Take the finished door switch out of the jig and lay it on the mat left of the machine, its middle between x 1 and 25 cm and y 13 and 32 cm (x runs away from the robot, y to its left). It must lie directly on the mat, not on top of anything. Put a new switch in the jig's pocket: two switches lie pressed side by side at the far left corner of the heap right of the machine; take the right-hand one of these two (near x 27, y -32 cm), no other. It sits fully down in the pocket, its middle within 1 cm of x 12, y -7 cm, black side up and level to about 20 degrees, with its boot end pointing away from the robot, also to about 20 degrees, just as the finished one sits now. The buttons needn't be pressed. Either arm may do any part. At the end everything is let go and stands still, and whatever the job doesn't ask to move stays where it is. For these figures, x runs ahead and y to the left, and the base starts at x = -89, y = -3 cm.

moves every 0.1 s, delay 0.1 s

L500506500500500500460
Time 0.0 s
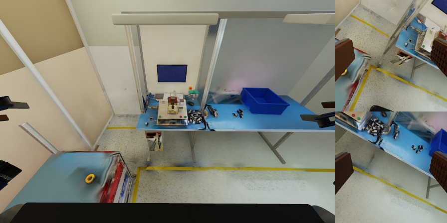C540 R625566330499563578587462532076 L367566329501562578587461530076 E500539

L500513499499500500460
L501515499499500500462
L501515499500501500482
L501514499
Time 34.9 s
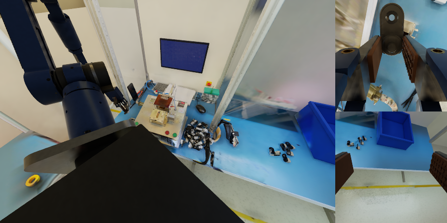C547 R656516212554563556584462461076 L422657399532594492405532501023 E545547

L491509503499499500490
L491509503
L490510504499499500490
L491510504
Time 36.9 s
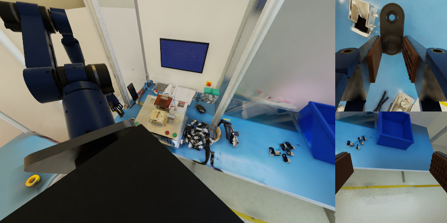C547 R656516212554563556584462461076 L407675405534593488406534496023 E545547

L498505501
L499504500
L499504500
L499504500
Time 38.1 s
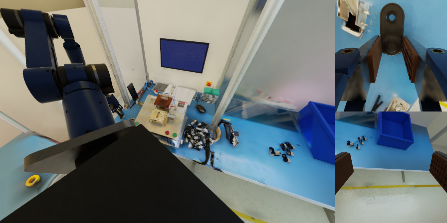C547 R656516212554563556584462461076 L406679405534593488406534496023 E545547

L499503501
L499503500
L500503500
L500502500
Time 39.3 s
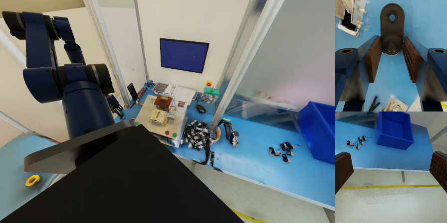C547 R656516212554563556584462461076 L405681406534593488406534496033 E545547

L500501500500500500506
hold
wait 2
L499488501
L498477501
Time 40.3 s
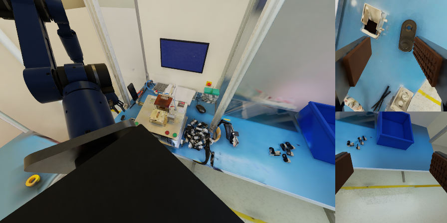C547 R656516212554563556584462461076 L410666402529595490405528489047 E545547

L537462485503491511500
L538463486502491510500
L536466487502492508500
L521478494503497505500
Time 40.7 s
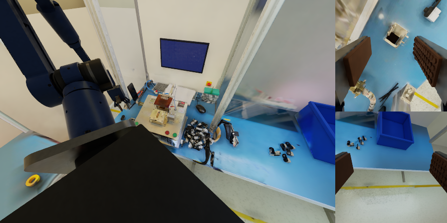C547 R656516212554563556584462461076 L425651395514599495404513474047 E545547

L523481494502499504500
L518484494501495505500
L523480495502497505500
L521483497502496504500
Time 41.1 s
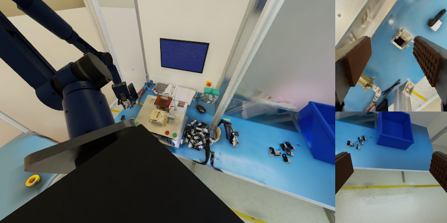C547 R656516212554563556584462461076 L434642391506600498406505467047 E545547

L527478497503495505500
L539470489501492504500
L548467492502493499500
L548469491501493498500
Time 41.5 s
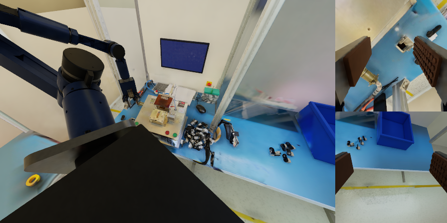C547 R656516212554563556584462461076 L446632387499600500410499456047 E545547

L547470491500493499500
L549469492501494499500
L549469492501493499500
L549470491501494499500
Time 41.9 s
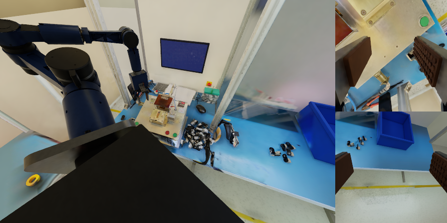C547 R656516212554563556584462461076 L463620383500600500415500447047 E545547

L548471491501494499500
L547471491500493499500
L547471490500494499500
L547471489500494500500
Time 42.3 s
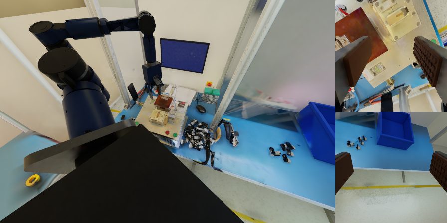C547 R656516212554563556584462461076 L485606379501600501424501435047 E545547

L547471489500493500500
L545471491500493500500
L544472490500493500500
L536477492501494500500
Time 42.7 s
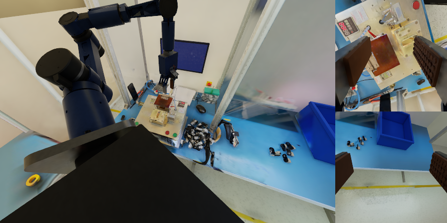C547 R656516211554563556584462461076 L504593375501600500433501426047 E545547

L529482494501496500500
L515491496
L504499499
hold
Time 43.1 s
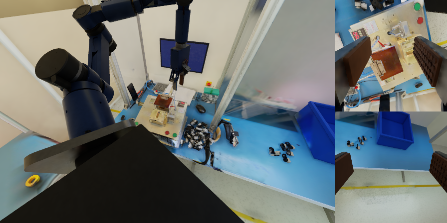C547 R656516211554563556584462461076 L514587373501600501437501422047 E545547

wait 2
L505503502
L518513508499500499500
L534528516
L546544522498499500500
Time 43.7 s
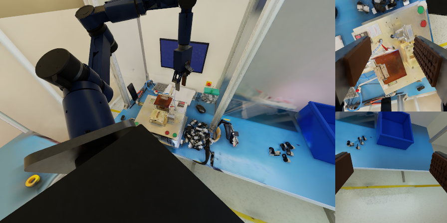C547 R656516212554563556584462461076 L520590375502600500437501422047 E545547

L554561525
L554579525
L550593523499499501500
L540604516
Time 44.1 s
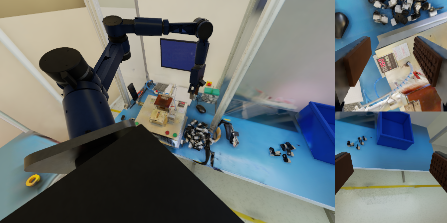C547 R656516211554563556584462461076 L543618387503600499438501421047 E545547

L528606510501500501500
L517602504501501502500
L507589498
L500570494500501502500
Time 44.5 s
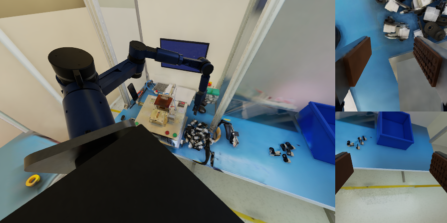C547 R656516211554563556584462461076 L555662392502600500438501422047 E545547

L498540495
L498515497
L499503499
hold
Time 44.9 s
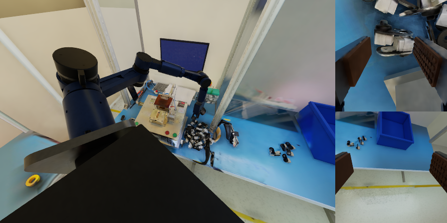C547 R656516211554563556584462461076 L555676390500600500437500422047 E545547

hold
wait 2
L501502500500501500500
L501503500500503500500
L500503499500503500500
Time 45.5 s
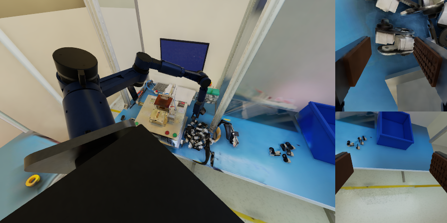C547 R656516211554563556584462461076 L555677391500600500436500423047 E545547

L500502499500503500500
L501502500501503500500
L501503500501503500500
L500503499500503500500
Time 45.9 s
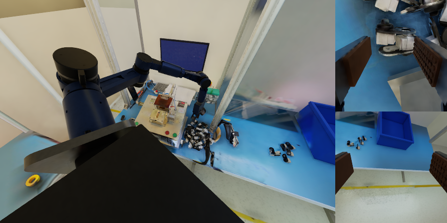C547 R656516211554563556584462461076 L555677391500600501432501426047 E545547

L500503499500503500500
L500503500
L501502500500502500500
L501502500500503500500
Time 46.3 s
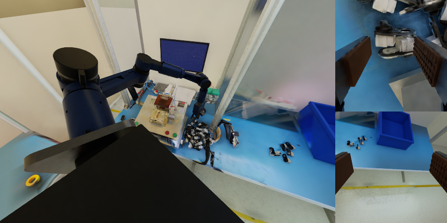C547 R656516211554563556584462461076 L555678390500600501430501429047 E545547

L500502499
L500502499
L500503500
L500503500
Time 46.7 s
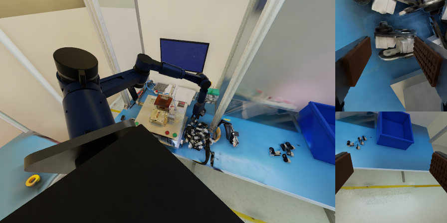C547 R656516211554563556584462461076 L556679390500600501428501430047 E545547

L500503500
L500503500
L499502500
L500502499
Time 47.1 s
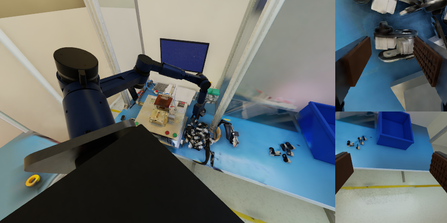C547 R656516211554563556584462461076 L556680390500600501428501430047 E545547

L500503500
L500503500
L500503500
L500503499
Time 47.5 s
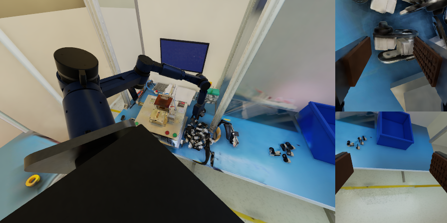C547 R656516211554563556584462461076 L556681390500600501428501430047 E545547

L500503500
L500503500
hold
hold
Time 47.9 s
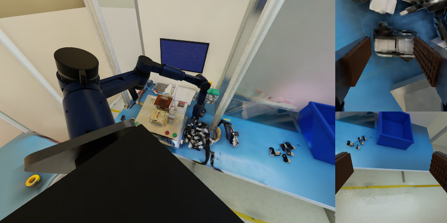C547 R656516211554563556584462461076 L556682390500600501428501430047 E545547

hold
hold
L500501500500502500519
L500502500500503500519
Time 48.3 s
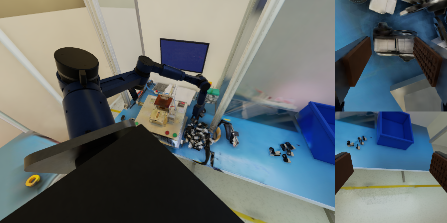C547 R656516211554563556584462461076 L556682390500600501428501431049 E545547

L500503500500501500513
L499503500
L500503500
L500503500
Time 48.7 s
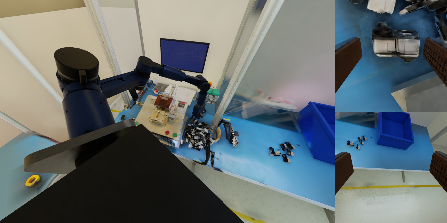C547 R656516211554563556584462461076 L556683390500600501427501432065 E545547

L500503500
L500502500
L500502500
L500503500
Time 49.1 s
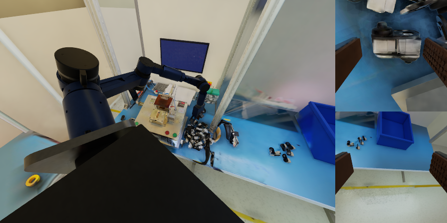C547 R656516211554563556584462461076 L556684391500600501427501432065 E545547

L500503499
L500503500
L500503500
L501502499
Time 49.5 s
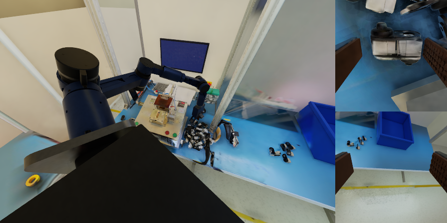C547 R656516211554563556584462461076 L556685390500600501427501432065 E545547

L501501498
L501501498
L502501499
L502501499
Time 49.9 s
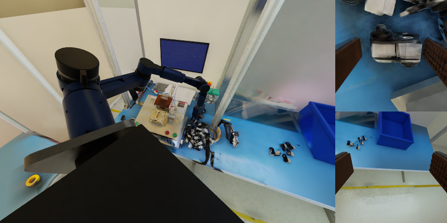C547 R656516211554563556584462461076 L556686390500600501427501432065 E545547

L501501498
L501501498
L502502498
L502502498
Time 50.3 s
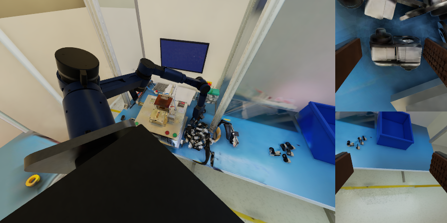C547 R656516211554563556584462461076 L557686389500600501427501432065 E545547

L502501499
L501501499
L501501498
L502501498
